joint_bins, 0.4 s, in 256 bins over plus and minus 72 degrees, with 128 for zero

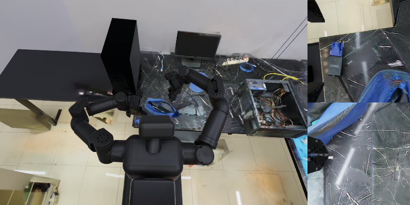R joints 74 -153 -66 -73 -151 67 -42, 486 -127 123, 4 1 -100, 45 -89 0, 5. L joints -70 51 -83 -118 159 32 86, 331 137 69, -1 0 -100, -12 -99 0, 108. Camera -174 -4 1212, 50 2 -87, 6 -100 1

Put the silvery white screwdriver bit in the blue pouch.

126 127 112 122 155 149 149 0 122 128 122 128 129 126 124 255
